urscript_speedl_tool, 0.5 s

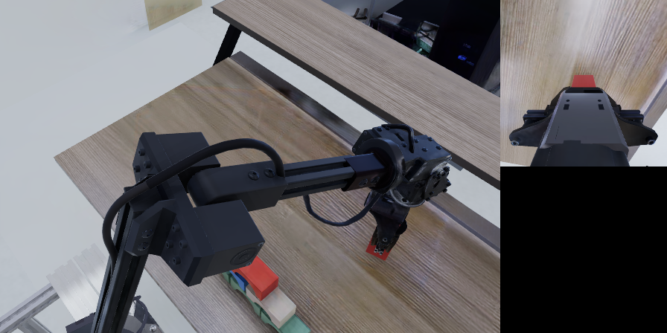R 180 503 278, 1 100 1, 49 -1 87, 28. Camera 589, 0 79 61, 100 0 0

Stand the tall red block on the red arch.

speedl(in_tool([0.077, -0.089, -0.056, 0.02, 0.01, 0.20]), a=5)
rq_move(255)
